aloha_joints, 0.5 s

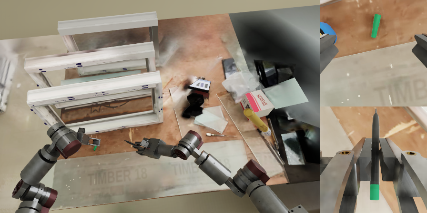R joints 154 -91 -125 -50 43 60 -17, 517 61 51, 42 56 -71, 85 -52 9, 9. L joints 21 80 -51 -70 -41 108 -39, 530 287 117, 23 -4 -97, -21 -98 -1, 81. Camera 68 -41 1226, 49 -3 -87, -11 -99 -2
[0.367, 1.391, -0.884, -1.227, -0.724, 1.884, -0.687, 0.98, 2.695, -1.585, -2.185, -0.869, 0.747, 1.039, -0.290, 0.10]

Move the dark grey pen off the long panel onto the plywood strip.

[0.367, 1.391, -0.884, -1.227, -0.724, 1.884, -0.687, 1.00, 2.758, -1.658, -2.167, -0.552, 0.847, 0.854, -0.535, 0.00]
